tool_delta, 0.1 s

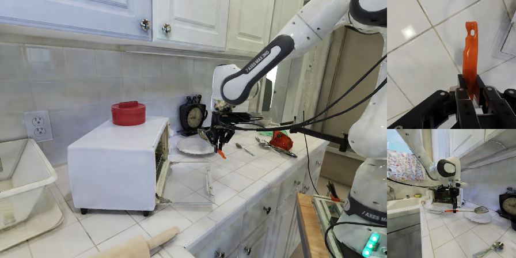R 119 344 834, 0 100 1, -96 1 -28, 15. Camera 418, 1 29 96, 100 -4 0

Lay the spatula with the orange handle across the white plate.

R436519516500510480485
